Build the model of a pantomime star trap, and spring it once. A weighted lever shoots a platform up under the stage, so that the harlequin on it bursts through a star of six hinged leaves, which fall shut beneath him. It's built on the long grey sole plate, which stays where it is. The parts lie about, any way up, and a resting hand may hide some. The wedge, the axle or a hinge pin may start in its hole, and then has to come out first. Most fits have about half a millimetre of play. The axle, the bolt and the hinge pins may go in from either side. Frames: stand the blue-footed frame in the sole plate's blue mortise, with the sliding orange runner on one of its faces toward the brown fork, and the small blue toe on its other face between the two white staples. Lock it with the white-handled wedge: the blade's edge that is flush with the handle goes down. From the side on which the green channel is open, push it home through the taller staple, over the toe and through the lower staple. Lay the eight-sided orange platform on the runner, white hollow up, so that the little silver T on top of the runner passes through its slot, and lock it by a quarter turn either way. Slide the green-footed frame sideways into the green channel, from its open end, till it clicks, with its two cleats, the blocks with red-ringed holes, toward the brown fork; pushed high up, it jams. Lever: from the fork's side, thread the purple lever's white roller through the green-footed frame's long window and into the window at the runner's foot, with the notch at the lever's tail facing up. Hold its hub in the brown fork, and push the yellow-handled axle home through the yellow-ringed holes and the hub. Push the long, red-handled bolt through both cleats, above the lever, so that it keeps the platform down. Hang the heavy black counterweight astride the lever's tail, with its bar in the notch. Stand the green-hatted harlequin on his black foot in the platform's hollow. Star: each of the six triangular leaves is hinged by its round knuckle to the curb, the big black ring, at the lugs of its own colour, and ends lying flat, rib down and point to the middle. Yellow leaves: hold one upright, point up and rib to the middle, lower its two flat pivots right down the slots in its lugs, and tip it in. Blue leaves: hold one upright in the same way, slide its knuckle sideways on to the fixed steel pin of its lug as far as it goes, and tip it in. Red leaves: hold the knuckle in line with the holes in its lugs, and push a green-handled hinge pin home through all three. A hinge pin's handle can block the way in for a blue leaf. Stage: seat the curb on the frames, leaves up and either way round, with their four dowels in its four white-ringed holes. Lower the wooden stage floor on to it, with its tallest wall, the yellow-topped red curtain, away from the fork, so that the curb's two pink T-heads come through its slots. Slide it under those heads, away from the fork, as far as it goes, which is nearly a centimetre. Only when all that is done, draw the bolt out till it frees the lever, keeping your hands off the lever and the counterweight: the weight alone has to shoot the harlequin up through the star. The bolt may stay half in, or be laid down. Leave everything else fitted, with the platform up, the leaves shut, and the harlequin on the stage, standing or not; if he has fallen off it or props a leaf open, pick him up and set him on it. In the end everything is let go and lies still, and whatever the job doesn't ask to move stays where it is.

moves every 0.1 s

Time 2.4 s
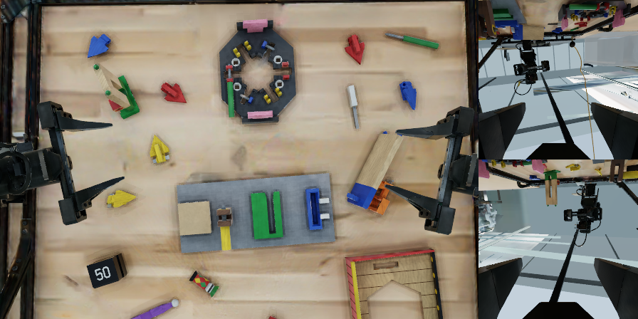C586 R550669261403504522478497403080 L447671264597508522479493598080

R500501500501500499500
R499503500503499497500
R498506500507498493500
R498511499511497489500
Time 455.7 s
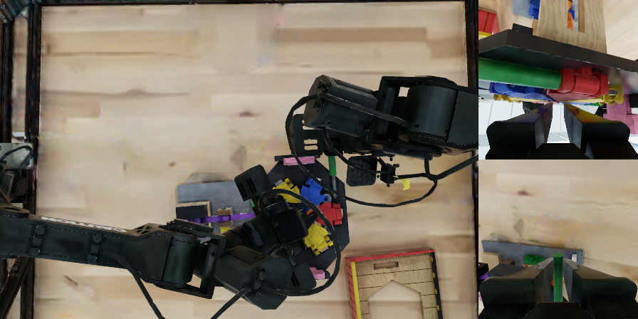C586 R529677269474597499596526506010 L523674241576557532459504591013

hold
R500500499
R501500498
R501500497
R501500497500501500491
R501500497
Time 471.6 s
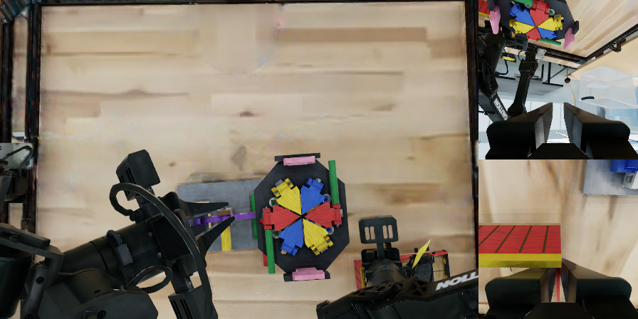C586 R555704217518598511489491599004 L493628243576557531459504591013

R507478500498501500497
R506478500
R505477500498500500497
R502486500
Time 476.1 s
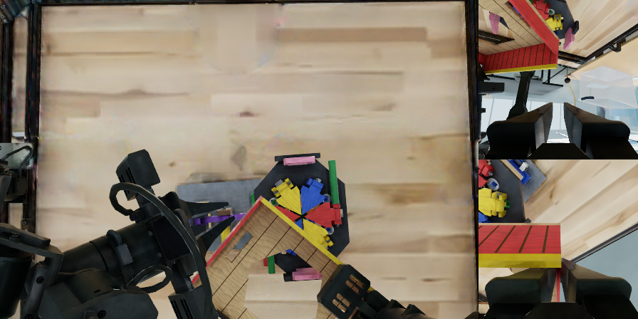C586 R536659205482597487576506436004 L493628243576557532459504591013

R494501506499520500497
R494501506499520499497
R493501506499520499497
R493501506498519499497
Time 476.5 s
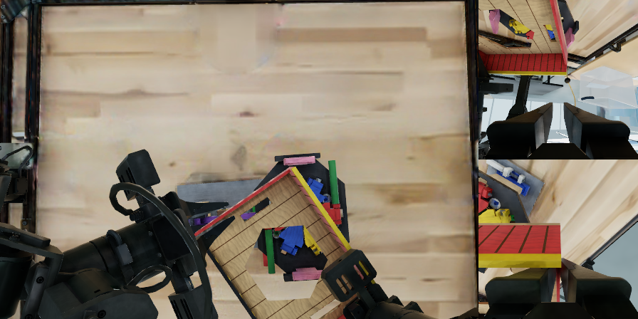C586 R534660207479597492553504415004 L493628243576557532459504591013

R496501505499512500497
R496500504499510500497
R496502504500511499497
R495501504499513499497
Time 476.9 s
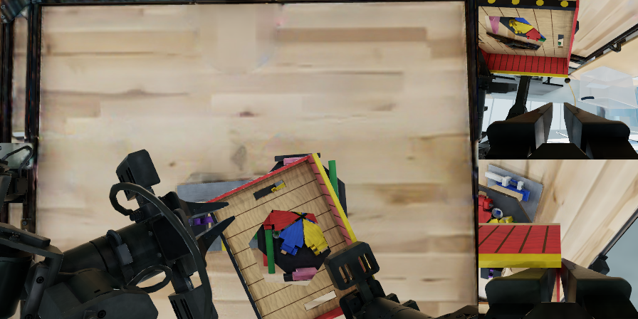C586 R532660208479598494541503409004 L493628243576557532459504591013

R497501503500509500497
R497500503500507500497
R496501503500507500497
R496501503499508499497
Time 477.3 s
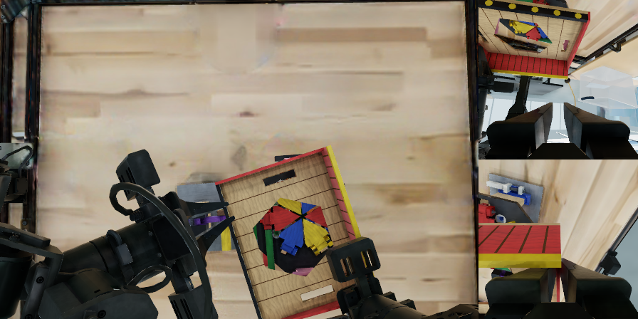C586 R531661210479598496528503404004 L493628243576557532459504591013

R496501504499509499497
R496501503500508500497
R497501502500507500497
R497501503500507499497
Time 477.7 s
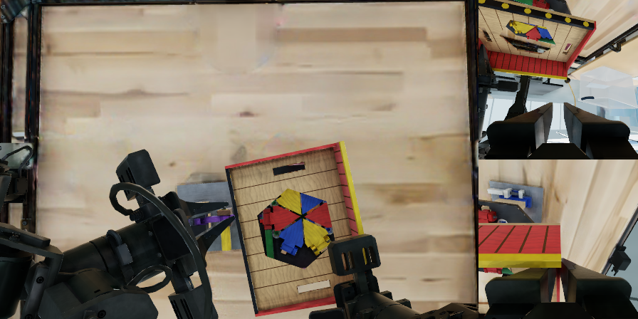C586 R529661211480598498518502402004 L493628243576557532459504591013

R496501503499507499497
R495502503499507499497
R496502503499507500497
R497501502500506500497
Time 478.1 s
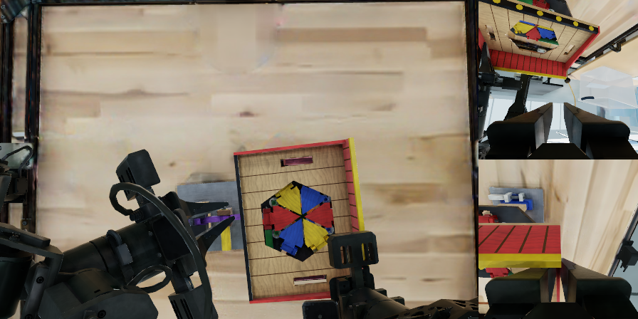C586 R528662212481598499509501400004 L493628243576557532459504591013

R498500501500503500497
hold
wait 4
R500501500
R501502500500501499497
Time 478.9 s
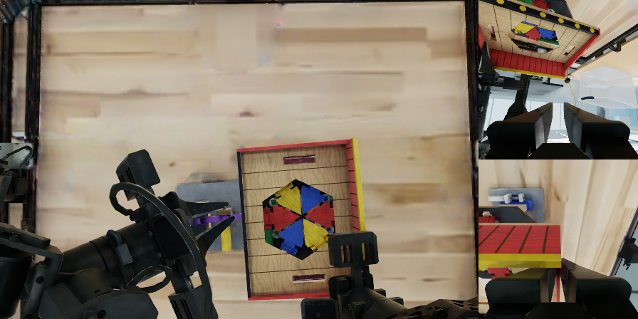C586 R528662212481598499506501400004 L493628243576557532459504591013

R501503500
R501503500
R500503500
R500503500
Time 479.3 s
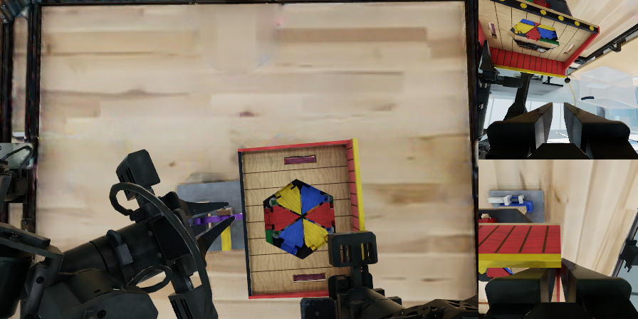C586 R528663212482598500506501400004 L493628243576557532459504591013

R500502499
R500502500
R500502500
R500503500
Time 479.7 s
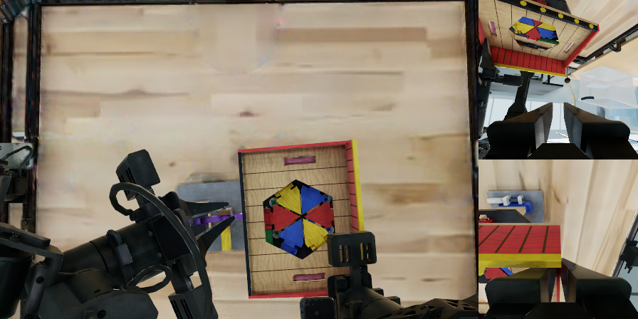C586 R528664212482598500506501400004 L493628243576557532459504591013

R500503500
R500503500
R500503500
R500502500
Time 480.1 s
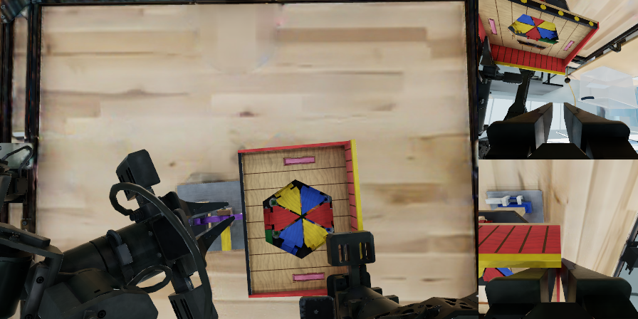C586 R528666212482598500506501400004 L493628243576557532459504591013

R500503501
R500504500
R500504500
R500504500
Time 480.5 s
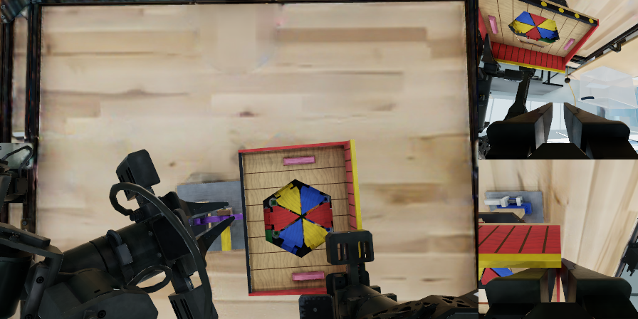C586 R528667212482598500506501400004 L493628243576557532459504591013

R500504500
R500505500
R500504500
R500504500
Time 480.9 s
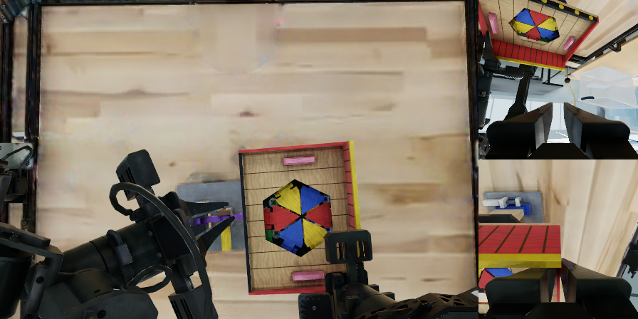C586 R528669212482598500506501400004 L493628243576557532459504591013

R500505500
R500504500
R500502500
R500502500
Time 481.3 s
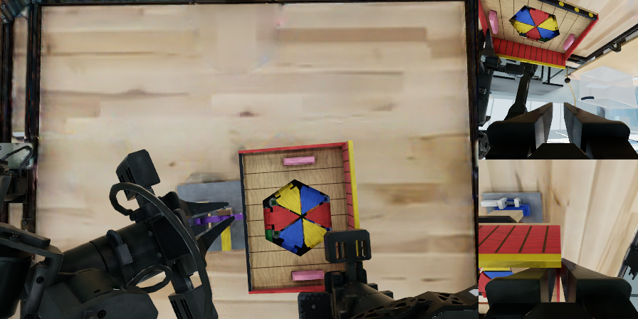C586 R528671212482598500506501400004 L493628243576557532459504591013

R500502500
R500502500
R500503500
R500502500
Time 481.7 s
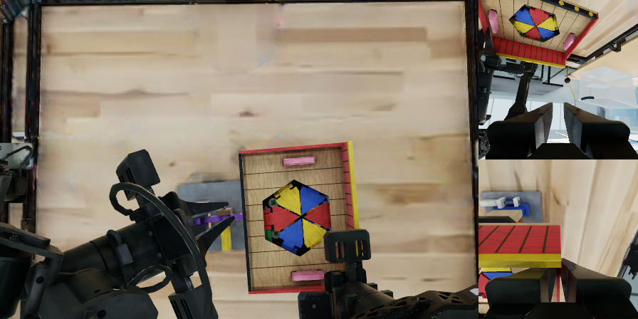C586 R528671212481598499506501400004 L493628243576557532459504591013

hold
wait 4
R500500500
R500499500
R501499500
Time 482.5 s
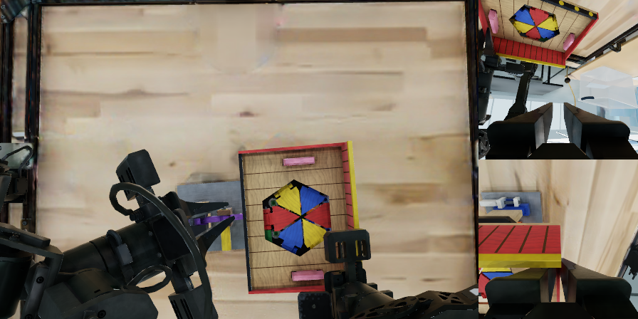C586 R528671212481598500506501400004 L493628243576557532459504591013

R502500500
R503500500
R503500500
R504500500
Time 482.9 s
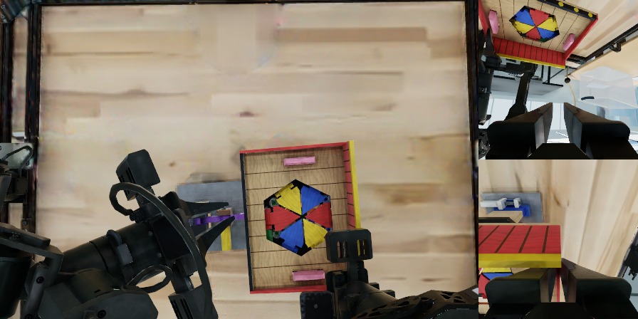C586 R528671212481598500506501400004 L493628243576557532459504591013

R504500500
R503500500
R503500501
R504500500
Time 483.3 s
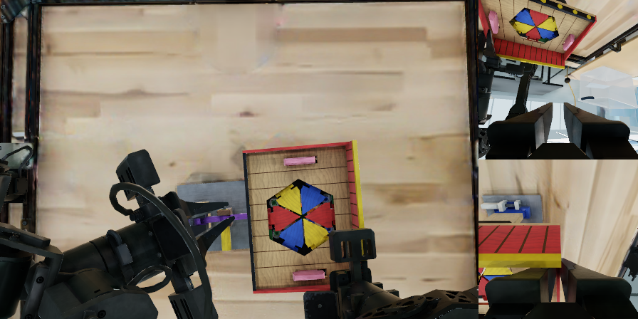C586 R530671213481598500506501400004 L493628243576557532459504591013

R504500500500501500497
R502500500
hold
hold
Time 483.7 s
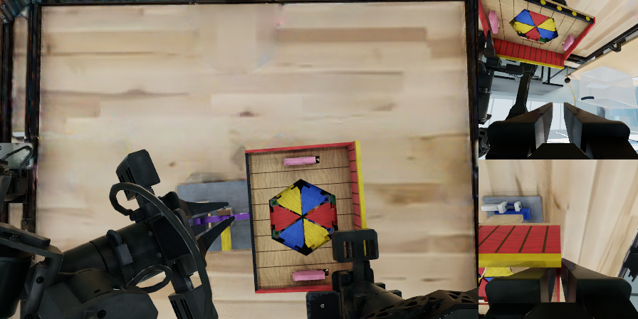C586 R530671212481598500506501400004 L493628243576557532459504591013

hold
R500500500500500500514
R499500500500500500506
R499500500500500500516
R499500500500500500510
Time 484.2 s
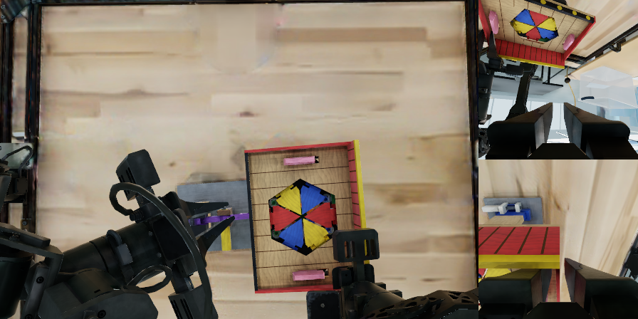C586 R530671213481598500505501400017 L493628243576557532459504591013

R500501500500500500508
hold
hold
hold
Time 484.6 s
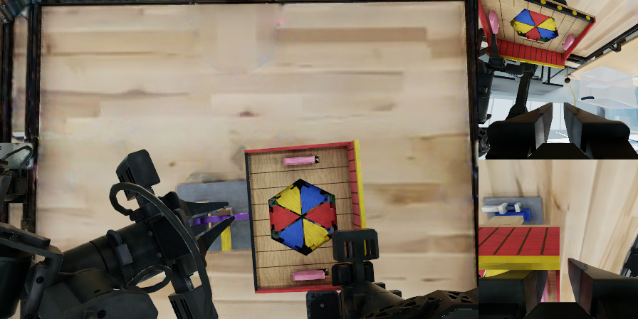C586 R530672213481598500505501400021 L493628243576557532459504591013

hold
R500494500
R500488501
R500481499
R501478497
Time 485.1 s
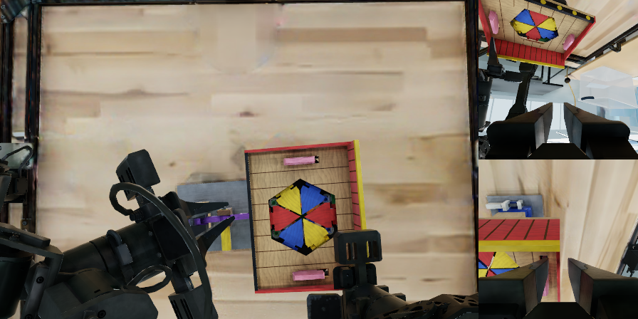C586 R530667213481598500505501400021 L493628243576557532459504591013

R501485496500499500509
R501494495500500500509
R500499495500500500506
R500499495
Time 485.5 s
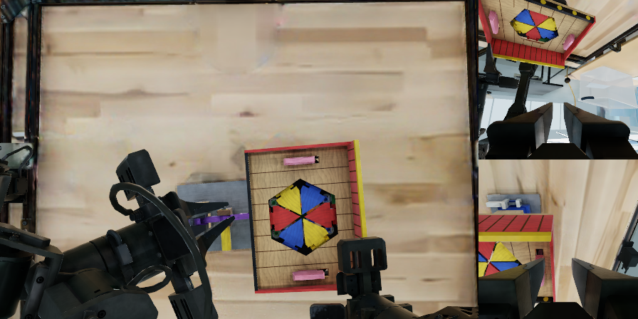C586 R530663210481598500506501400030 L493628243576557532459504591013

R501499495
R501499495
R500499495
R500499496
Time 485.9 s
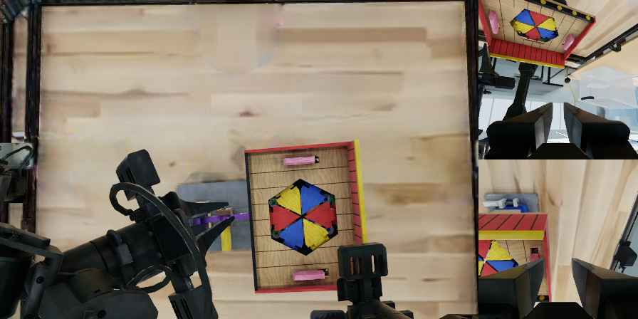C586 R530663209481598500506501400030 L493628243576557532459504591013

R501499495
R501499497
R500500498
hold
